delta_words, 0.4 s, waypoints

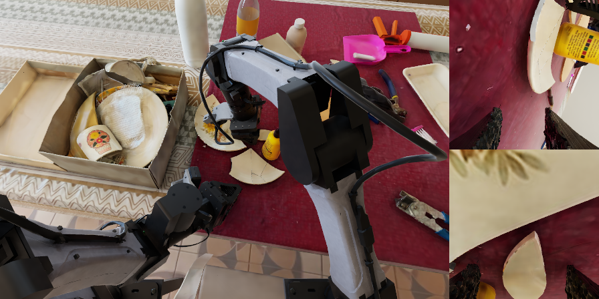R 77 545 332, 33 94 -8, 15 3 99, 63. L 21 527 155, 69 50 52, 31 -86 41, 34. Camera 561, 0 89 45, 100 0 0

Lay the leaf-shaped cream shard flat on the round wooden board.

R right 9 away 4 tipaway 1 tipright 1 close 1 L left 2 up 2 away 2 tipaway 1 close 1
